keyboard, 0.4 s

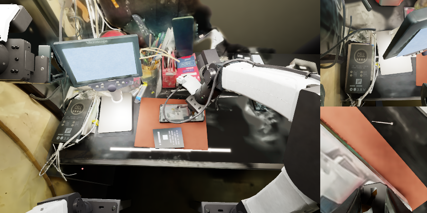R 126 523 297, -17 97 16, 71 1 70, 27. L -264 254 228, 2 88 48, 100 -1 -3, 98. Camera 556, 0 87 49, 100 0 0

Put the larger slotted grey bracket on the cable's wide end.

R> a1 z29
